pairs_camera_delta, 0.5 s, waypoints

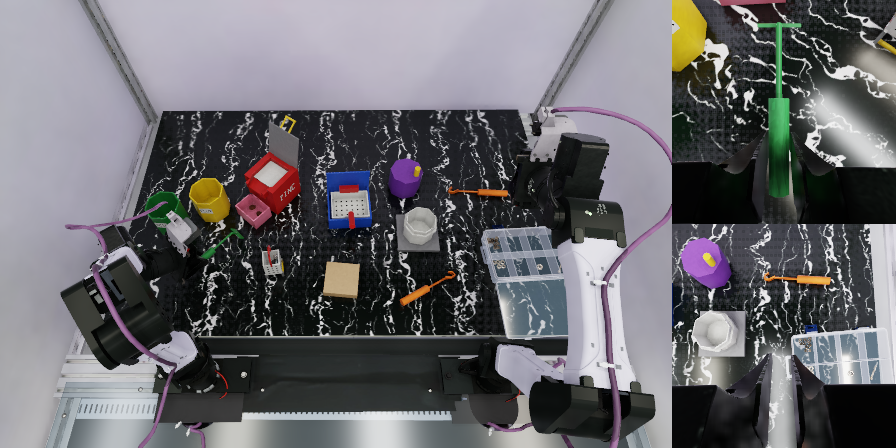R 347 -71 808, 1 -41 91, 100 -1 -1, 11. L -321 82 1008, 60 -24 76, 70 61 -36, 16. Camera 952, -1 -51 -86

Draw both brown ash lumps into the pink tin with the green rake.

R: position x=+0 y=+0 z=+0 rotation rx=+0.1 ry=+0.0 rz=+0.0 grip=-1 | L: position x=-2 y=+10 z=+20 rotation rx=+0.6 ry=+0.3 rz=+0.2 grip=-16
